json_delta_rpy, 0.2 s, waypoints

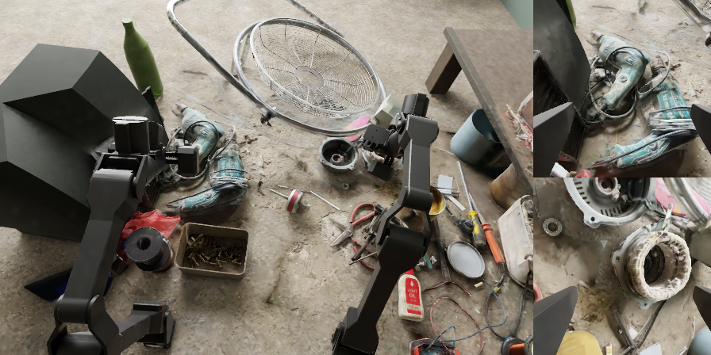R 501 -336 167, 44 -3 -90, 82 -40 41, 86. L 355 237 294, 78 2 -62, 2 -100 0, 86. Camera -85 -18 898, 54 2 -84, 7 -100 3

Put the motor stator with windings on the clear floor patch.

{"right": {"position": {"x": 12.1, "y": -19.6, "z": -27.3}, "rotation": {"roll": -3.6, "pitch": 3.3, "yaw": 8.2}}, "left": {"position": {"x": 0.0, "y": 0.2, "z": 0.0}, "rotation": {"roll": 0.1, "pitch": 0.0, "yaw": 0.0}}}
